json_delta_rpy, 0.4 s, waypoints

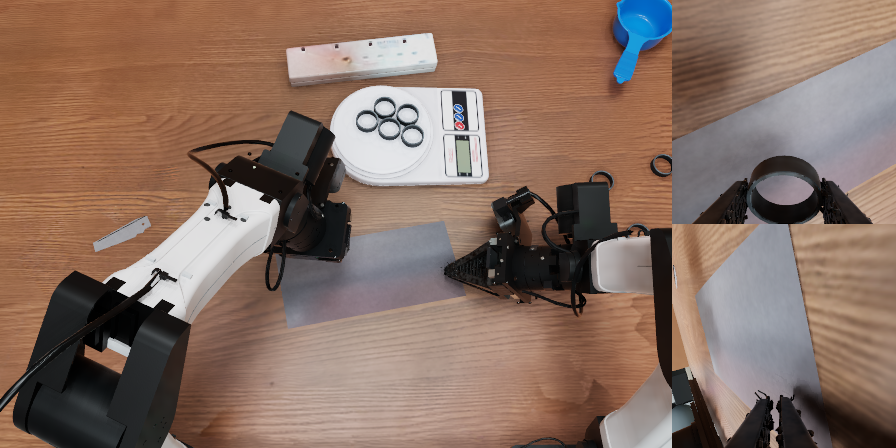R 262 -102 15, 13 84 -52, -9 -51 -85, 0. L 286 59 69, 5 -34 -94, -20 -93 32, 31. Camera 21 46 901, 33 1 -94, -2 -100 -1

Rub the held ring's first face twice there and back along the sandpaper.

{"right": {"position": {"x": -8.5, "y": -17.2, "z": -23.7}, "rotation": {"roll": -5.5, "pitch": 1.5, "yaw": -1.4}}, "left": {"position": {"x": 3.9, "y": 11.8, "z": -29.7}, "rotation": {"roll": 19.6, "pitch": 2.9, "yaw": 5.0}, "grip": 0.00}}
